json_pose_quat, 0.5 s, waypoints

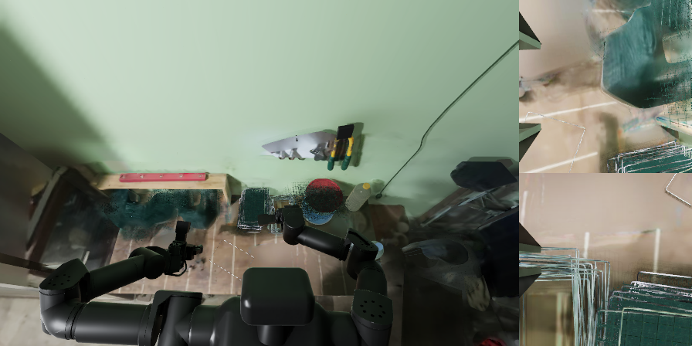R 411 -66 98, 0 0 -100, 99 12 0, 15. L 291 343 175, 42 -5 -91, -10 -100 1, 70. Camera 21 23 1329, 49 3 -87, 4 -100 -1
{"right": {"position": [0.411, -0.066, 0.098], "rotation": [0.001, -0.664, -0.748, 0.001], "gripper": 0.015}, "left": {"position": [0.291, 0.343, 0.175], "rotation": [0.014, 0.975, -0.048, 0.215], "gripper": 0.070}}

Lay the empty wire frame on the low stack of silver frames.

{"right": {"position": [0.303, 0.019, 0.082], "rotation": [0.000, -0.424, -0.905, 0.001]}}
